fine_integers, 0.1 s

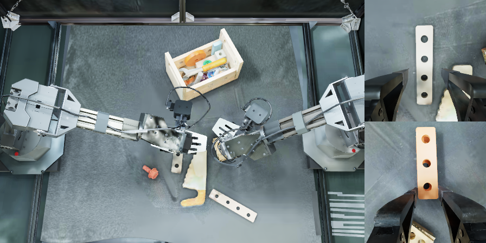R 15 -181 38, 40 -30 -87, -60 -80 0, 29. L -18 13 45, 21 -2 -98, -11 -99 0, 48. Camera -241 5 1034, 29 0 -96, -1 -100 0
1506,-18052,3835,27375,-9159,7280,2883,-1835,1330,4483,31061,-1787,3302,4844

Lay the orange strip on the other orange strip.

1590,-17881,2952,27406,-9114,7261,0,-1848,1377,2876,31069,-1778,3289,4854
